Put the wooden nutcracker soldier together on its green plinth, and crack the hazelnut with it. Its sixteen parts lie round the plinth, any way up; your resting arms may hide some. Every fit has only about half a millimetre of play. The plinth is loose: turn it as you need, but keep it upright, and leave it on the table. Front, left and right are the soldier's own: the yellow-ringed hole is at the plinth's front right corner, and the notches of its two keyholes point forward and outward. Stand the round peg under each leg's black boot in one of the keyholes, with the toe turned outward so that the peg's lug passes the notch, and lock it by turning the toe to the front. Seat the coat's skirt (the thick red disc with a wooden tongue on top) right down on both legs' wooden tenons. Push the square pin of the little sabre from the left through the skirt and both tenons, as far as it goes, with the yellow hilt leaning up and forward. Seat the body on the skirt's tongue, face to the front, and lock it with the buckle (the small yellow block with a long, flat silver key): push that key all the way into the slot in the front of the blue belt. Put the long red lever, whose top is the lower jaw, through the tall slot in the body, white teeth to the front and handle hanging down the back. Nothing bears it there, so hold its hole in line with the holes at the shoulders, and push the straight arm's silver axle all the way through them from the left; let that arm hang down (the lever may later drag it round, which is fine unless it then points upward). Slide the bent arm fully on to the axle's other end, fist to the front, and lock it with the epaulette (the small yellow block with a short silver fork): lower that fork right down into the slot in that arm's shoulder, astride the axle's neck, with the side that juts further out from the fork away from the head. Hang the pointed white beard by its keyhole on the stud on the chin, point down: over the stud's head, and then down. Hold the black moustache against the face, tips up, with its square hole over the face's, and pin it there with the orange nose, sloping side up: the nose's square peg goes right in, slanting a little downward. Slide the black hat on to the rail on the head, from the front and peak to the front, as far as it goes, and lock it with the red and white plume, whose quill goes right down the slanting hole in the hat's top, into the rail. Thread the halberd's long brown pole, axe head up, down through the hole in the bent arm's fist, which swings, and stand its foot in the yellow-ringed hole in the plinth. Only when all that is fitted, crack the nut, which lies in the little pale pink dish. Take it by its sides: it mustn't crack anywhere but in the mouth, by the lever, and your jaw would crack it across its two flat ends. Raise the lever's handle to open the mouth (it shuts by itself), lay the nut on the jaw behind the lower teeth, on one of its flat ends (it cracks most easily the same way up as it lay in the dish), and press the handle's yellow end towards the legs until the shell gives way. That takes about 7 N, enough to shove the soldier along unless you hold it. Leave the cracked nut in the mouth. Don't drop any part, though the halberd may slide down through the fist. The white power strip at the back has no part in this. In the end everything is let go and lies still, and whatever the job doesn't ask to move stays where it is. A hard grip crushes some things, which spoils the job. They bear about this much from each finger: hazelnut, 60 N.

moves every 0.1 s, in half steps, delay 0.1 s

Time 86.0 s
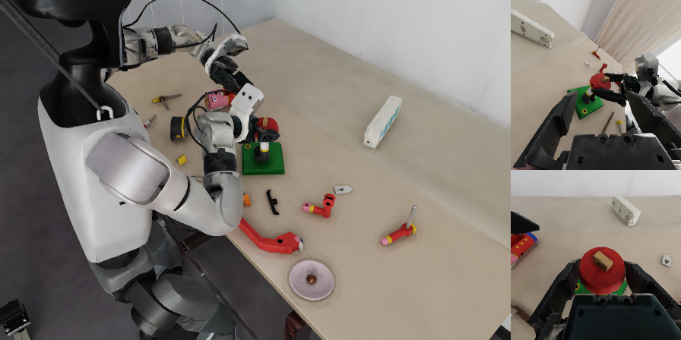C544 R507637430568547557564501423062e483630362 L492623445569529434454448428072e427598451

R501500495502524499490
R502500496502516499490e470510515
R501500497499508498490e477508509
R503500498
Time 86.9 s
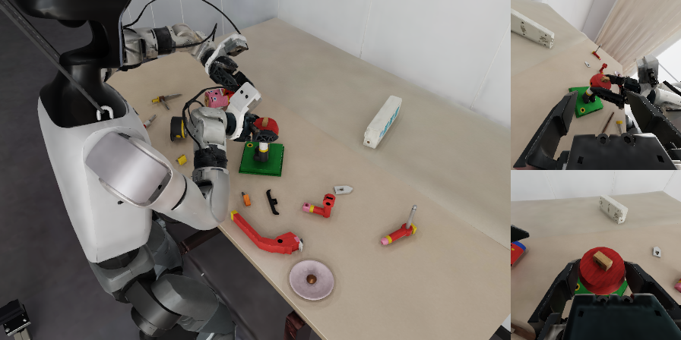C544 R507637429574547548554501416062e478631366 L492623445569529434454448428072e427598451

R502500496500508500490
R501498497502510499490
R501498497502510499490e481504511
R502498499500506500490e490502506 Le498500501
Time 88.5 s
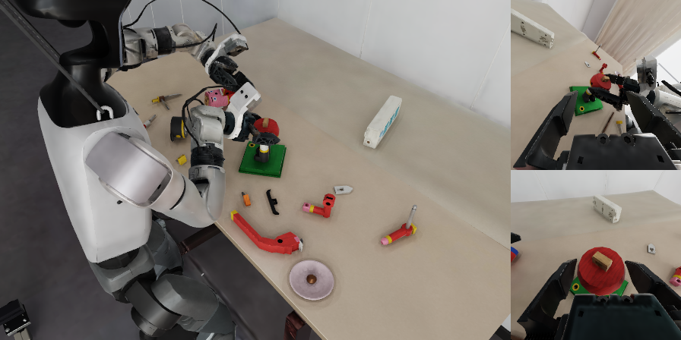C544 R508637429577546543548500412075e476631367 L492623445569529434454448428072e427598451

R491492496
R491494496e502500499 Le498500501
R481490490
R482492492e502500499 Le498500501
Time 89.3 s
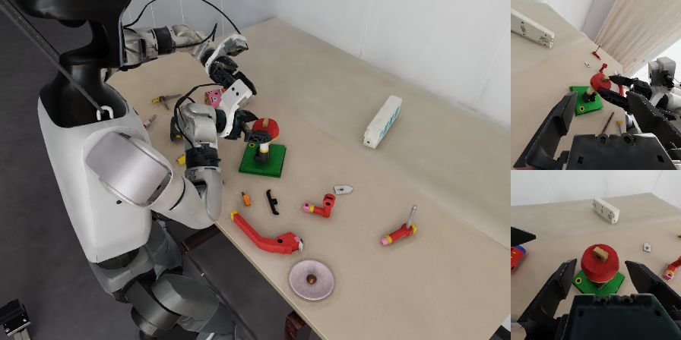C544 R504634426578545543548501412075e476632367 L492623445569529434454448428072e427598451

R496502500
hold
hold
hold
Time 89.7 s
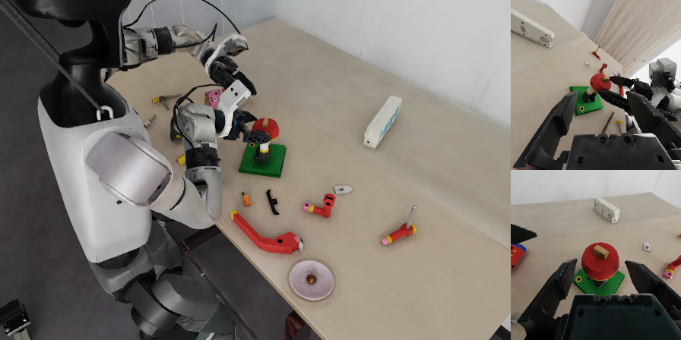C544 R503634426578546543549501413075e476632366 L492623445569529434454448428072e427598451

R500498500501496497500 L490504506503496501460
R500496500501492495500 L478508510505492501460
R498490501505482488500 L458516520514486504469
R497490502507476484500e498514469 L446518527519482505488
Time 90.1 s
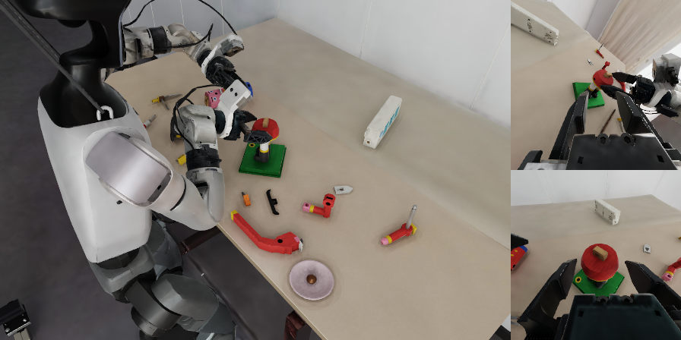C544 R503633426577544546551500414075e477632365 L489625447571533438458449425035e424597451

R496492500505480488500e489516477 L460510519515486503500
R500486500505482485500 L460510514513486502500
R504480500505478481500 L450514525515482503500
R502484499505476481500 L444516531516480504500
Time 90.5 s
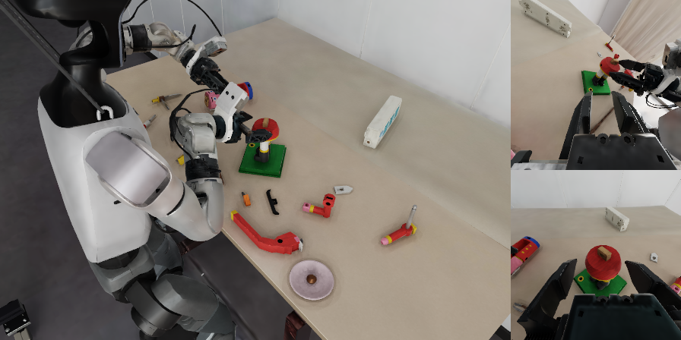C544 R502632426573536558563499422075e477634361 L480628451575542449468456416028e413595451

R494486501504474484500 L446514527516480504500
R496486500504474484500 L443516529516478504500
R497486499504476484500 L442518532516478504500
R498486501503474482500 L444518531516478504500
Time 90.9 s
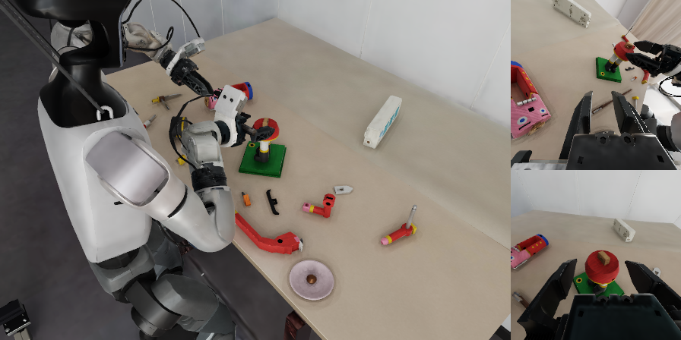C544 R502630426565527571575492435075e483632353 L467632458579551467484465408028e401588448

R498484501503474482500 L437522535517476506500
R500484500502476483500 L439522534516476507500
R498480501502474483500 L439522534516476507500
R500480500500472479500 L433524537515474510500
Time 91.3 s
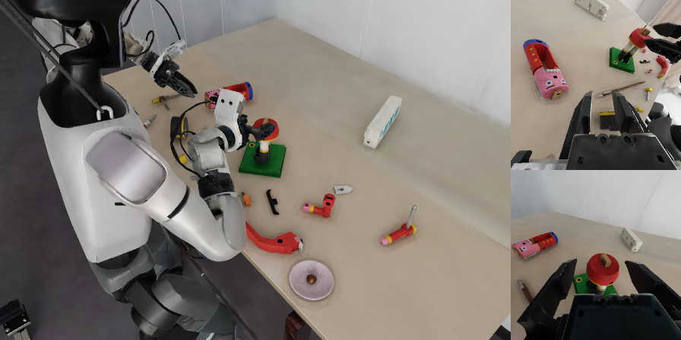C544 R501628426554522581584484448075e487629347 L457636463580558483498474403028e396582444

R502480499501476481500e516484472 L437524535515474510500
R500478500500476479460e515482475 L435524536515472510500
R502476499497474479460 L428528540516470512500
R510478497498480480469 L433526537513474511500
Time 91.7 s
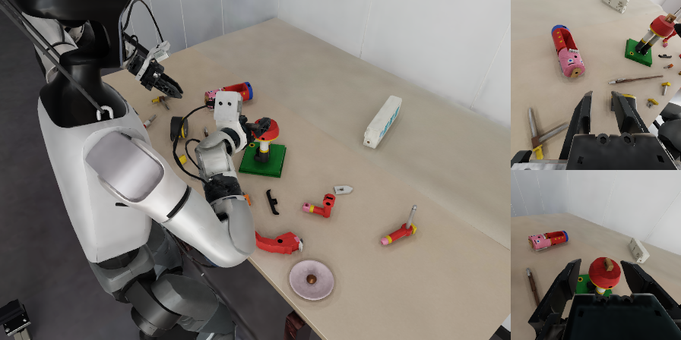C544 R500626426541519589589473464042e491625343 L446640468578562501514484402028e395578442

R504476500496478481488 L431526536514472513500
R504476500494474478500 L424528540515468514500
R506478499495478480500 L431524533513472514500
R505478497493478481500 L429524532514472513500
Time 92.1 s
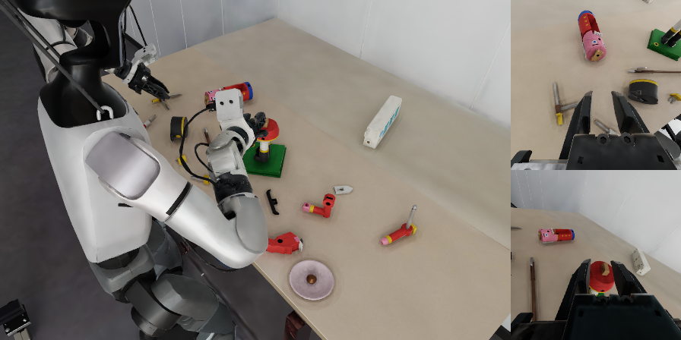C544 R499624426528519594591462480031e496619339 L437644473574566517529492405028e394577441

R505478497490476478500 L420526537516468516500
R510480497491482480500 L429522530514472515500
R506478499489482481500 L432522530514474515500
R508478498484478477500 L429524530515472517500
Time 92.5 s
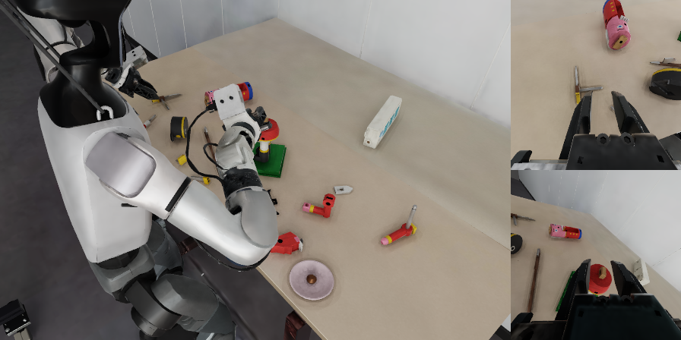C544 R498621426516523596588453497031e499613337 L429647478566567533543502410028e394577441

R512482497487486482500 L440518524513478514500
R512486497484486481500 L449514516509484511500
R512482497481482479500 L456514512506486510500
R518476494472480472500 L461512509504488511500
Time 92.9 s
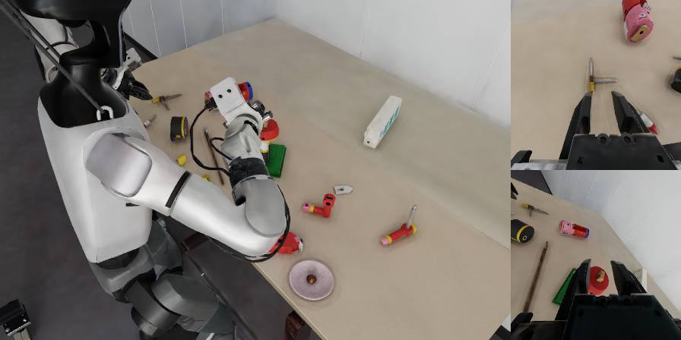C544 R497619426506530595583445512031e501608337 L424649481561567543551509414028e394578441

R517476493469482474500 L468510505502492511500
R517478493465484476500 L472508500501496509500
R517480493464488477500 L474508499500496507500
R519480493463492480500 L474508499500496507500
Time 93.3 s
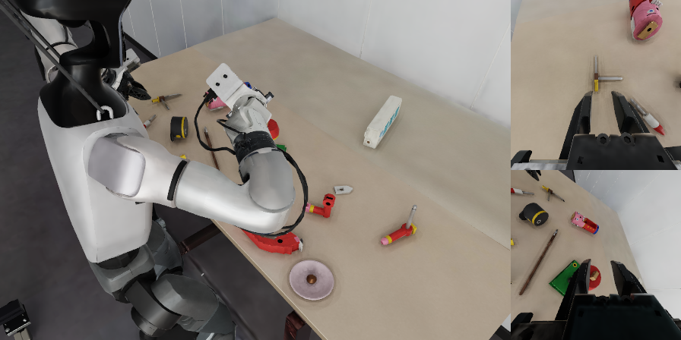C544 R495614425497550587567437539031e504596340 L422649482559567546553511416028e394578441

R521480492467496482500 L477508500500496507500
R524484493474500487500 L482504501500498507500
R523482496478504490500 L487502501
R521478497478504490500 L491502501
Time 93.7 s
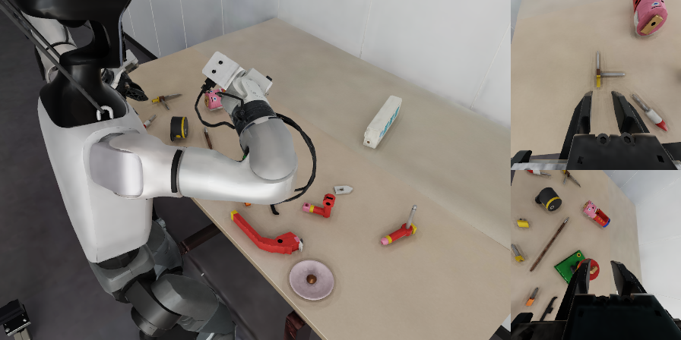C544 R495613424496565576559440554031e505589345 L420650482557568546554512417028e394578441

R522476499481504490500 L496500500
R524480498484506493500
R523482500488508495500
R520482502495508496500
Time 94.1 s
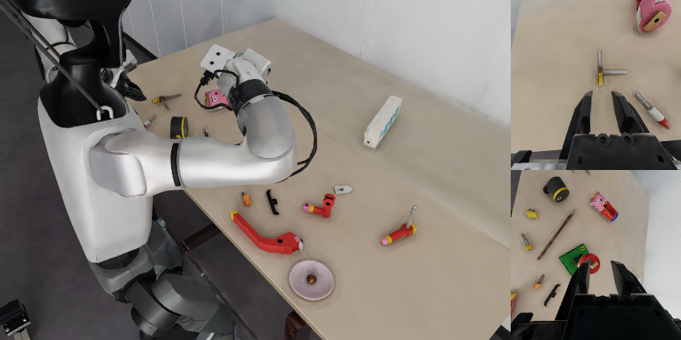C544 R495611423498575566554445563031e505584349 L419650482556569546554512417028e394578441

R521484504501508497500
R520484502506508499500
R519480505506506499500
R517480506506506499500
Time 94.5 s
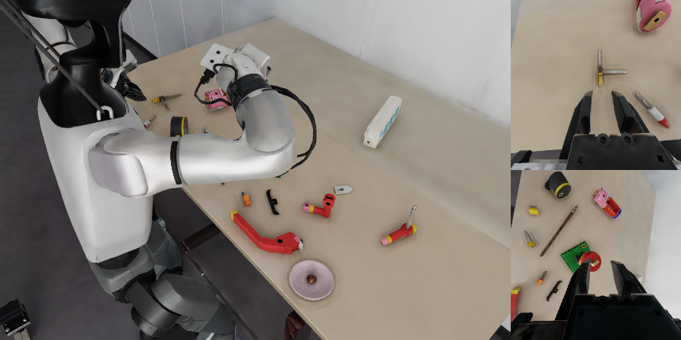C544 R496611423499577564554447565031e504582350 L419650482555569546554512417028e394578441

R515482505506504499500
R506488503
R504492502
hold
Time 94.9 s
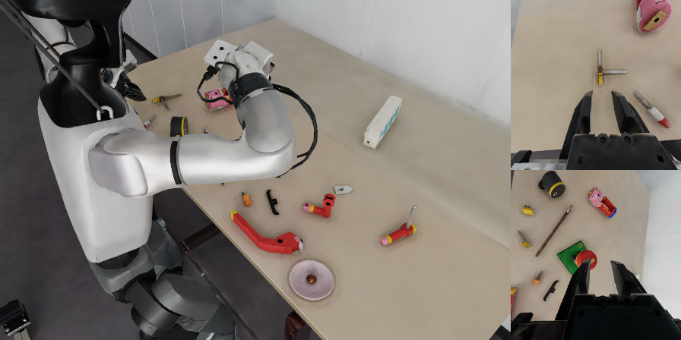C544 R498609424501575566555445562031e504582349 L419650482555569546554512417028e394578441

hold
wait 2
L504506502
L508510507501500497500
L515520514
